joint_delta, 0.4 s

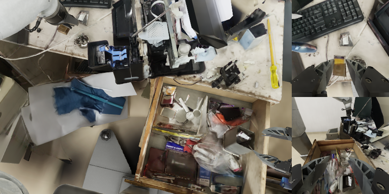R joints -92 17 44 -99 70 -41 57, 268 -307 134, 18 86 -47, 98 -21 1, 55. L joints 2 -34 15 -72 -103 55 17, 545 381 63, 31 6 -95, -13 -99 -10, 30. Camera 113 -19 786, 30 8 -95, 24 -97 0

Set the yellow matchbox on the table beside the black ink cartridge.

L519412572644495442434490
